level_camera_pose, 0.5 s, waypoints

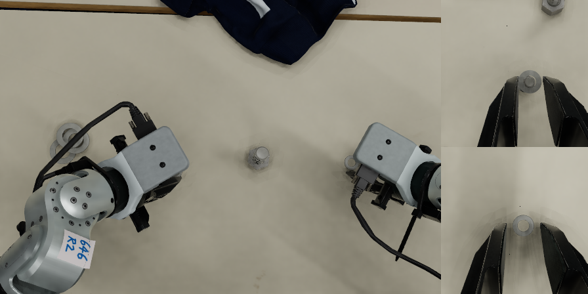R 182 665 65, -50 82 28, 50 1 87, 26. L -65 619 52, 50 82 27, 49 -1 -87, 18. Camera 683, 0 99 13, 100 0 0
R545666266450582528550501587026 L484655263550582527549499413018

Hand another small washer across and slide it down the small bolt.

R545666266450582528550501587025 L483655263549583527550499414000
